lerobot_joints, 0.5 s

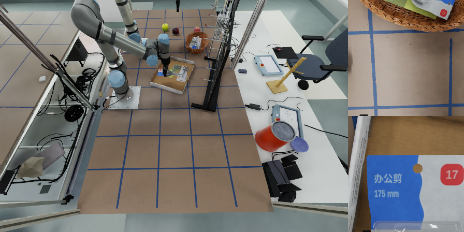R joints 99 -94 131 -127 -92 -161, 360 -185 110, -2 -1 -100, 16 99 -1, 82. L joints -74 -84 -94 -92 90 16, 469 371 354, 0 0 -100, 0 -100 0, 87. Camera 433 -1113 997, -1 48 -87, 100 -1 -1
{"right_j1.pos": 99.2, "right_j2.pos": -93.9, "right_j3.pos": 130.8, "right_j4.pos": -126.6, "right_j5.pos": -91.7, "right_j6.pos": -161.0, "right_grip.pos": 93, "left_j1.pos": -73.7, "left_j2.pos": -83.9, "left_j3.pos": -94.4, "left_j4.pos": -91.7, "left_j5.pos": 90.0, "left_j6.pos": 15.9, "left_grip.pos": 100}

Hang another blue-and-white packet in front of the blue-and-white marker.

{"right_j1.pos": 99.2, "right_j2.pos": -94.6, "right_j3.pos": 130.1, "right_j4.pos": -125.4, "right_j5.pos": -91.7, "right_j6.pos": -161.0, "right_grip.pos": 47, "left_j1.pos": -73.7, "left_j2.pos": -83.9, "left_j3.pos": -94.4, "left_j4.pos": -91.7, "left_j5.pos": 90.0, "left_j6.pos": 15.9, "left_grip.pos": 100}
